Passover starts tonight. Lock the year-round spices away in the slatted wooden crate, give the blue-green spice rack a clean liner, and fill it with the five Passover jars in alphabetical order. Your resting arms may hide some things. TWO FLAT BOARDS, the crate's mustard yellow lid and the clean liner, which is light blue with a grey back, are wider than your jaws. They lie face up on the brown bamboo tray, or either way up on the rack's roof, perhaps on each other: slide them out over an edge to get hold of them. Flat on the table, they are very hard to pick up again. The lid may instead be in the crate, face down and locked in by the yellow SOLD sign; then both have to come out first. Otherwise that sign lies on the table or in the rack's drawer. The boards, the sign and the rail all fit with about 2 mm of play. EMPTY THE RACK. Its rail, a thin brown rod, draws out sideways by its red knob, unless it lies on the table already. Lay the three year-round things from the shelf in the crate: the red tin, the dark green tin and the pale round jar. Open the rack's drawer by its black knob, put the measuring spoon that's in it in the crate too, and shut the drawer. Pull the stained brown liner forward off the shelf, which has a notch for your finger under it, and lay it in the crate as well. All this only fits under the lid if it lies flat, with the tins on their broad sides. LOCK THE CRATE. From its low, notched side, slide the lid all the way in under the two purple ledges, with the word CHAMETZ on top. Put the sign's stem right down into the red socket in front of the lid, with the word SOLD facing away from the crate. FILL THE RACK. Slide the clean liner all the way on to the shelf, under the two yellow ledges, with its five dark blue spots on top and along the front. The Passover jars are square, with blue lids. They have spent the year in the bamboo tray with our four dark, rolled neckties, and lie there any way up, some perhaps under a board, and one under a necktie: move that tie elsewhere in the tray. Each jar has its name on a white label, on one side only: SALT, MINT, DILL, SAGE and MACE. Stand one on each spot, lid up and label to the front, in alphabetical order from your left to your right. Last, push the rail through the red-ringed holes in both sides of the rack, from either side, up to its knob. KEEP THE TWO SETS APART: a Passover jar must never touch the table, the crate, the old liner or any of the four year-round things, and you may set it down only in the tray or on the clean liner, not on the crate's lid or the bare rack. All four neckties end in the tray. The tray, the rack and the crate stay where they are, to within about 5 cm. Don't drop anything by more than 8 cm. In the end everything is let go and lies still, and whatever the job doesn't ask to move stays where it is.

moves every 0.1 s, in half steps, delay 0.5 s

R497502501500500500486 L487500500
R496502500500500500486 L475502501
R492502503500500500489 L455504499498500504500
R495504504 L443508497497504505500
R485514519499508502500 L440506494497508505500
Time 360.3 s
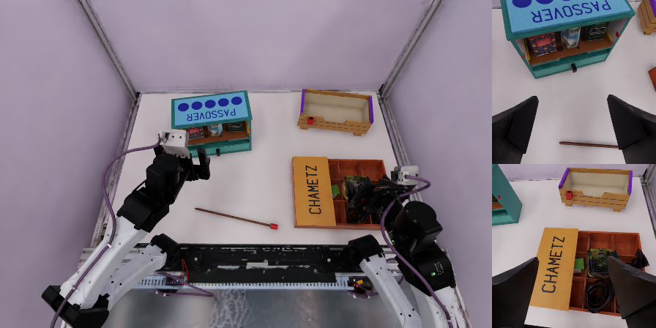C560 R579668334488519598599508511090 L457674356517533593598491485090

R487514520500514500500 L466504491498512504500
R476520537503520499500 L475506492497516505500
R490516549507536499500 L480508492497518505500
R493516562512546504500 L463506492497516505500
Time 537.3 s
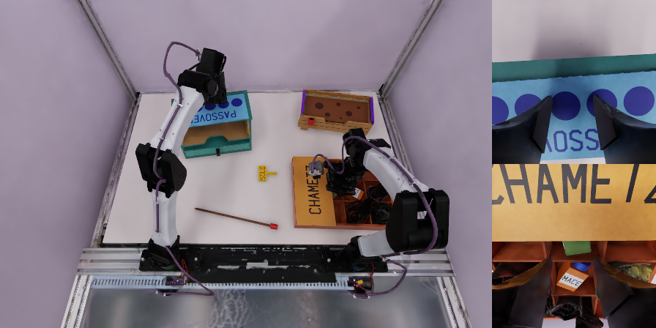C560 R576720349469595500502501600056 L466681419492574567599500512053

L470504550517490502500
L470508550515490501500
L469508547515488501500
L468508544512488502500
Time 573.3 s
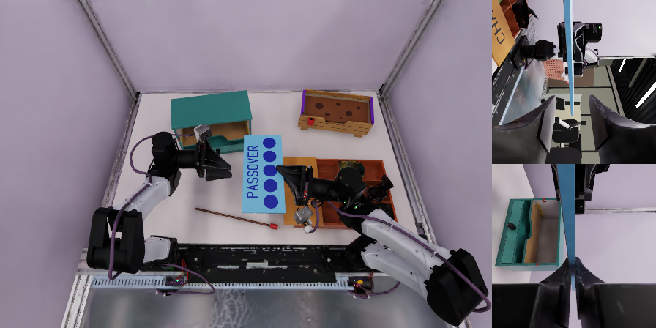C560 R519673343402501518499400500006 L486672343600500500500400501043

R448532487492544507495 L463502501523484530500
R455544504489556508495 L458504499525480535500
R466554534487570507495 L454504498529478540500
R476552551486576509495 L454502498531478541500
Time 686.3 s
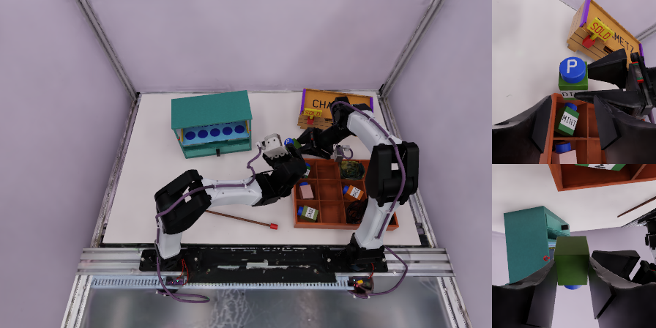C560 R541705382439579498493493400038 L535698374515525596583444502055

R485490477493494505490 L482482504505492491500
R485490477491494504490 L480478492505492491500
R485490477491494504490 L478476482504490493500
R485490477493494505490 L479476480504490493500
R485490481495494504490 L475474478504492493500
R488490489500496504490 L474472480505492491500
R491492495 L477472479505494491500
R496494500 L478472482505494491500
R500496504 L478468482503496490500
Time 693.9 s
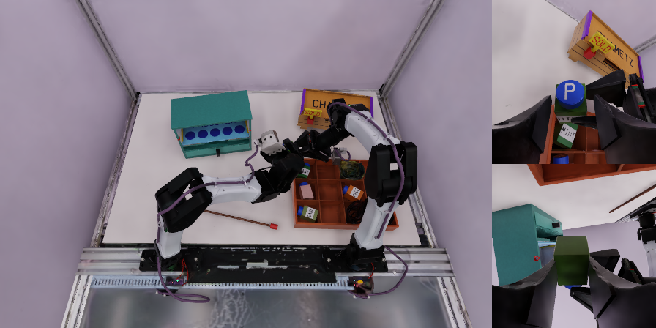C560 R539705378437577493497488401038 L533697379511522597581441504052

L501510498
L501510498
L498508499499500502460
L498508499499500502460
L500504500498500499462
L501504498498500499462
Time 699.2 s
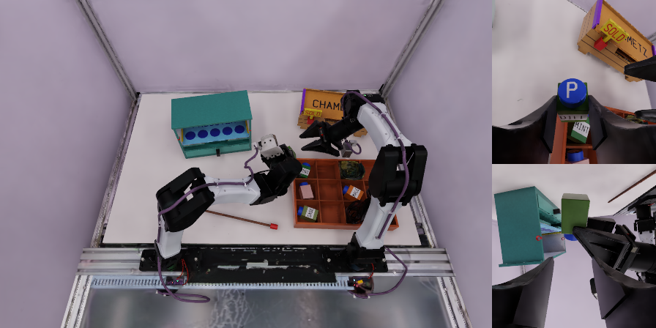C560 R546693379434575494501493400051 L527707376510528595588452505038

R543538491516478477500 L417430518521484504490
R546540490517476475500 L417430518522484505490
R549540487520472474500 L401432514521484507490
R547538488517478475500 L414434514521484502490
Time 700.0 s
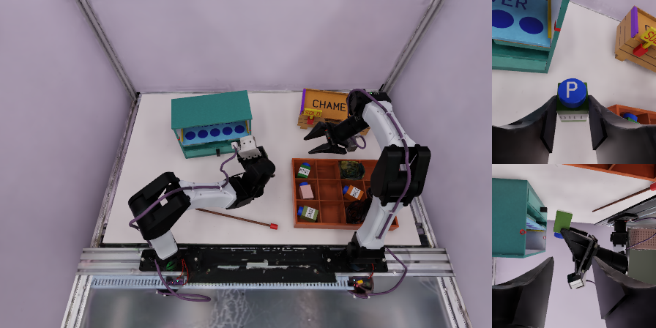C560 R550693376437577494520510403051 L504704377502525597594468507038

R549536485515476476500 L417436513522486505490
R549538483517474475500 L418438510522488505490
R551538479518472473500 L405442509522488509490
R548536482516476474500 L423442510521490504490
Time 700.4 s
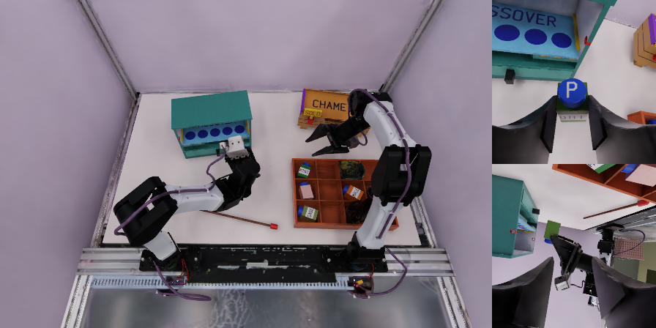C560 R552695375440580495532518407051 L491703377496522598597476509038

R548534482517474475500 L427438510522492505490
R549532483517472475500 L426440509521494507490
R552532482520470474500 L411446506522492509490
R549530485517476475500 L427446507521492507490
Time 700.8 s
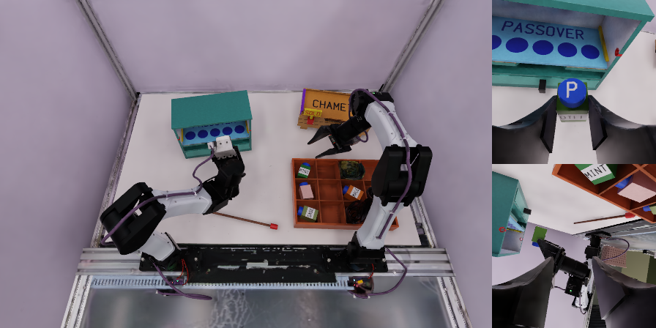C560 R555697373442581495542524412051 L478701378489518598598485514038

R549530483517474475500 L430444509523494507490
R551530484518472473500 L429444511522496509490
R554532483520470474500 L413446511523494512490
R550532485517476475500 L430444509523496507490
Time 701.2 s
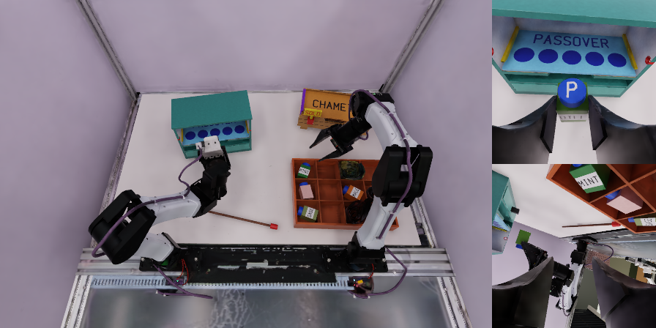C560 R557698372445583494553529420051 L465700378484514598598493517038

R554534483520468474500 L457458527523500503490
R560536484525462473500 L477474544522504498490
R565538484529452470500 L487476543521504495490
R568540481532448469500 L496472529519502494490
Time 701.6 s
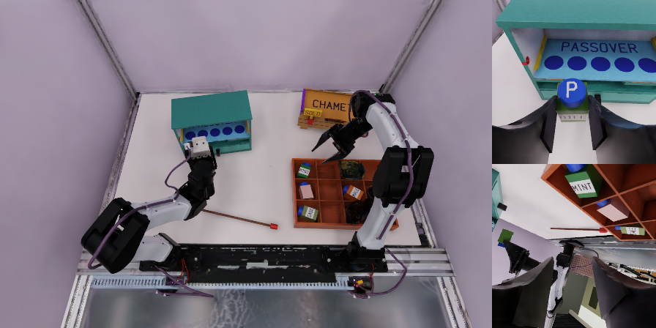C560 R559699370448585494562533429051 L452699379478511597598501522038

R570538482533446467500 L505448516524504492490
R570540482533444467500 L507440513525502491490
R571538485531444466500 L503446511522502491490
R570538487531442466500 L502450510520500492490
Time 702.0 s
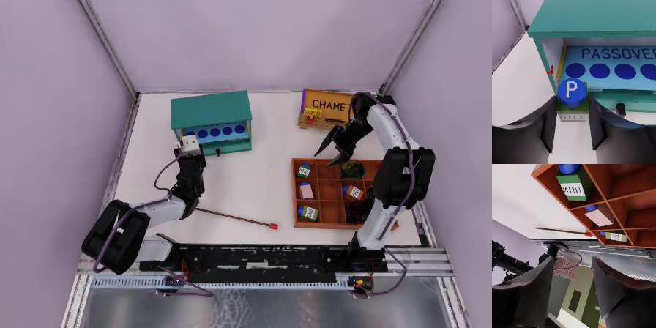C560 R562701366452587493573536442051 L445702382476510597597505524038

R570538487529442466500 L503454508519500494490
R570538487528440467500 L499460506516498495490
R570536487528440467500 L499466506513498496490
R569536488526438466500 L498476504509498496490
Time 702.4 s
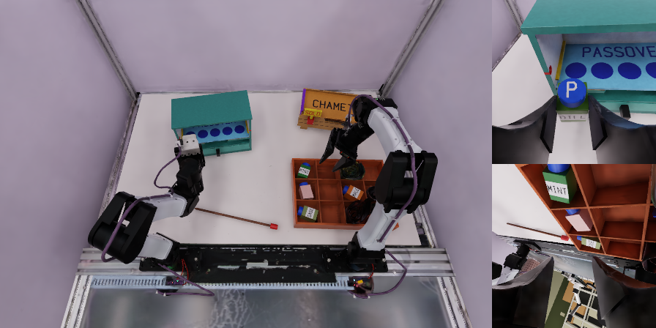C560 R567704363458590494586538467051 L445701383478508597597504522038

R569536488526438466500 L499484502
R568534490525438465500 L499490502
R570534491524438467500 L499496502
R568532490522438466500
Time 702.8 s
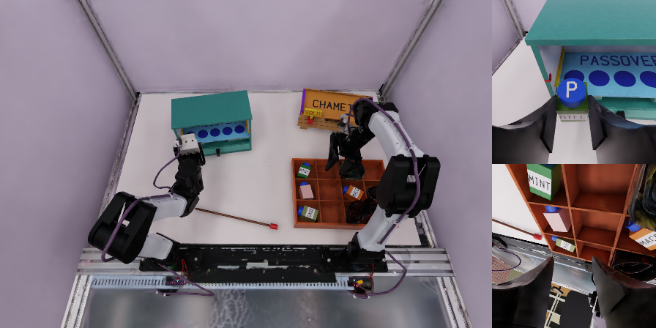C560 R572706359464593494593535493051 L446698384478502598598501522038

R567530492522438466500
R567530492520436465500
R569528493520436465500 L500504500
R569528493518436464500 L500504500
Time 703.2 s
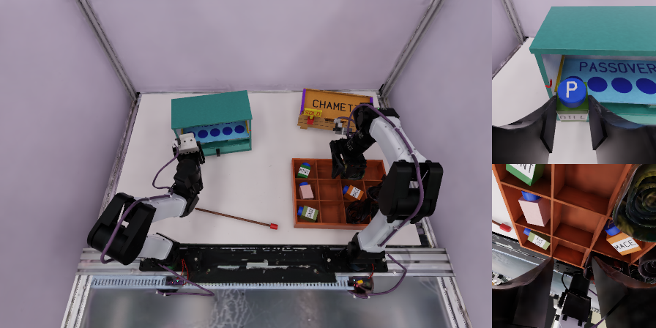C560 R577709356471596495593529521051 L446696384478500598598500522038

R559522499514452469500 L500504500
R557520503513456471500 L500506500
R554520505511460470500 L500506500
R555522499510460472500 L498506499
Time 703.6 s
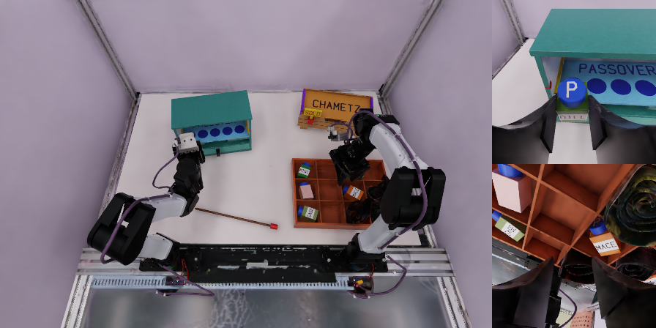C560 R582712352478598496585521548051 L446695385478500598598499522038

R549516501509470473500 L500506500
R547514504508472475500 L500506500
R547512504509474473500 L500506500
R549516501508472472500 L500504500
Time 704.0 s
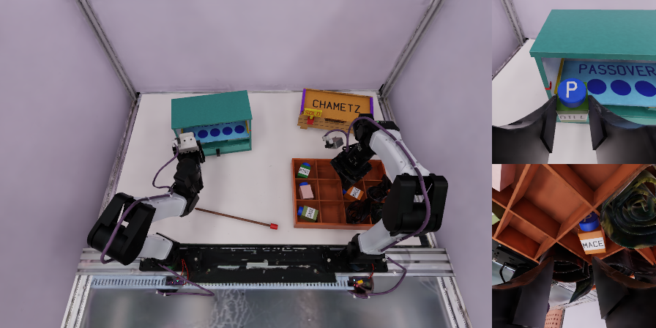C560 R585714351484599497574514566051 L446695385478499598598499522038

R549516496508470472500
R546512502507476474500
R540510505506482476500
R537508510505490478500
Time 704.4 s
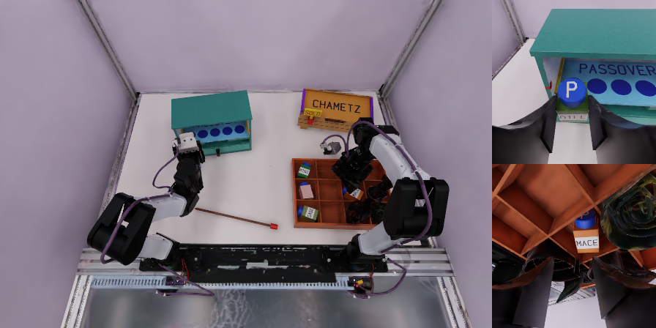C560 R588716349487599497565511575051 L446695385478500598598500522038

R534508509504494479500
R533508506504496479500
R533508506504496479500
R529506504503498481500
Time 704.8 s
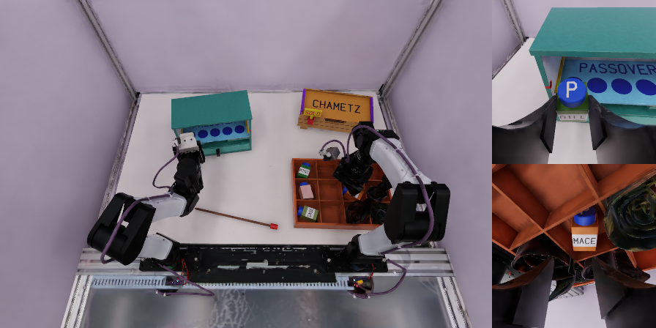C560 R590717348490599497557508582051 L446695385478500598598500522038

R524502506503498486500
R518498505503500490500
R511498501501500494500
R505500498
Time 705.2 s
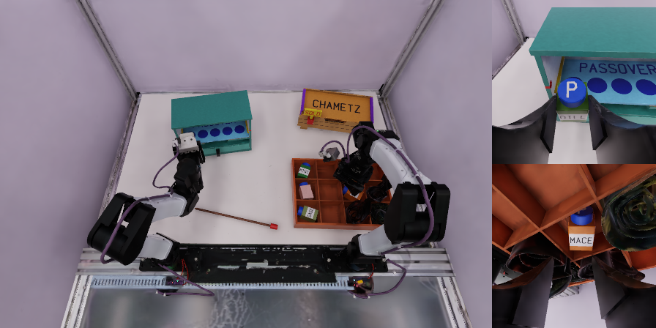C560 R591717348493600498555506583051 L446695385478500598598500522038

hold
hold
hold
hold
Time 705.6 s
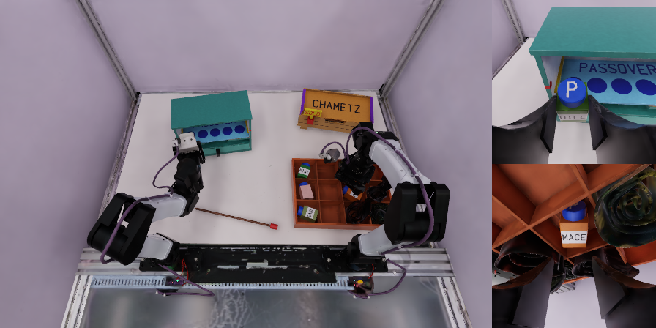C560 R593718349498600500554501584051 L446695385478500598598500522038

L495504509
L494508517
L491508531503500499490
L493502539
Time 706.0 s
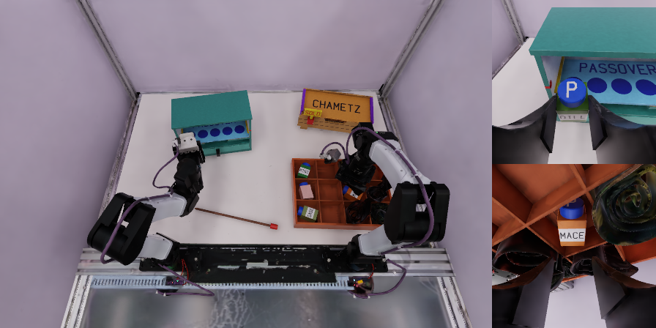C560 R594718349499600499554501584051 L446696385478500598598500522038

L497492546508504497490
L500484547511506497490
L499486545508506497490
L499488540508506497490
L504490527505508498490
L504492522505508498490
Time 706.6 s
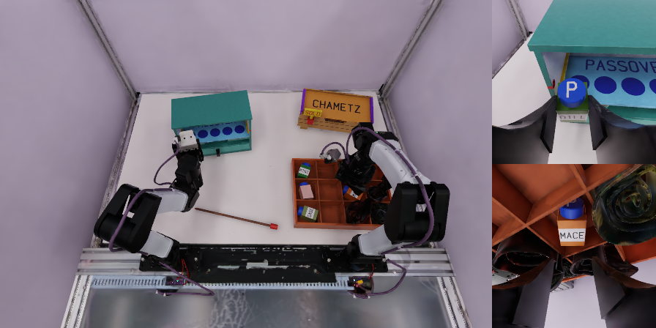C560 R594718349499600499554501584051 L443699389475503597597501525038

L505494521505506498490
L506492519505506498490
L506494519504506500490
L504494518503506499490
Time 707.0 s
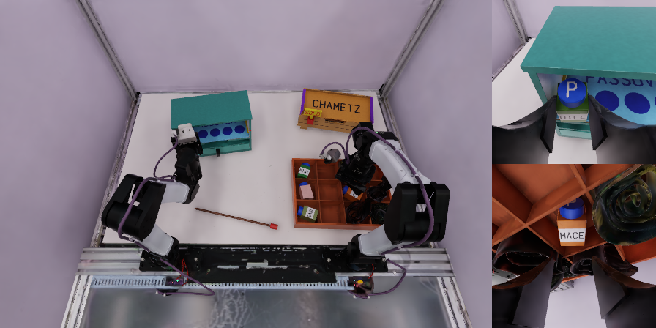C560 R594718349499600499554501584051 L441699396474501597597500526038

L503494515503506499490
L505500512503506499490
L506506505
L507506504
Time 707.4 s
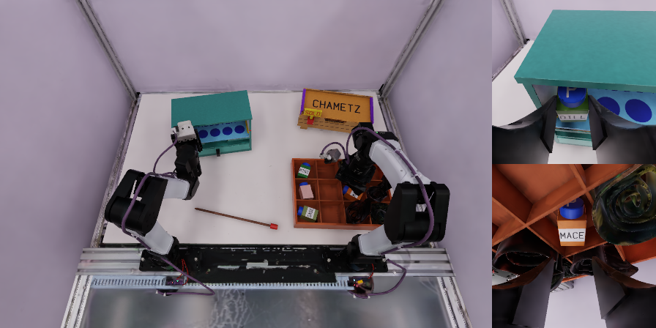C560 R594718349499600499554501584051 L441699398475501597597500525038

L507506504
L506506501
L506506501
L506506501
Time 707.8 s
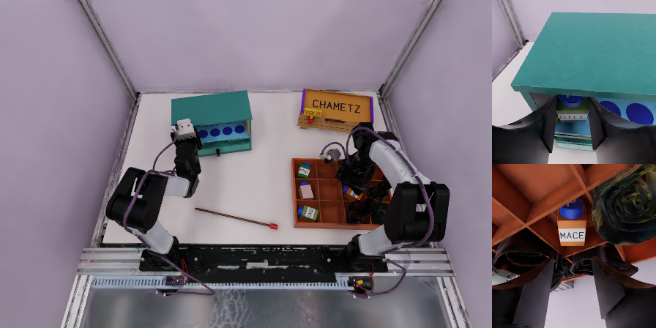C560 R594718349499600499554501584051 L441699400475500597597499525038

L506506501
L506506501
L505506498
L504506497
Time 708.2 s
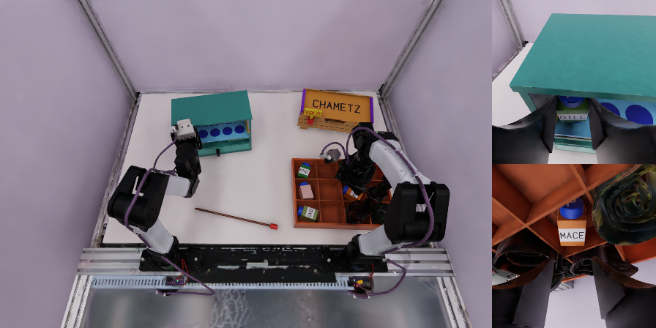C560 R594718349499600499554501584051 L441699400475499597597499525038

L504506497
L501506498
L499506497
L499506497
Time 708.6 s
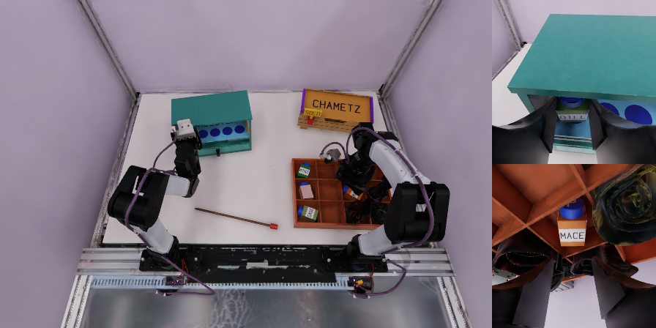C560 R594718349499600499554501584051 L441699400477499597597498523038

L499506497
L499506497
L499506497
L499506497
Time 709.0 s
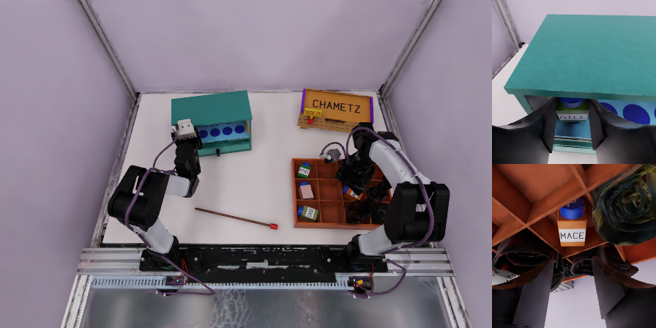C560 R594718349499600499554501584051 L442699401478499597597498522038

L499506497
L499506497
L499506497
L499506497
L499506497
L499506497
L499504497
L498506499
L498504499497498501514
L498506499497498501507
L498504499497498501507
hold
L499492502
L499488502
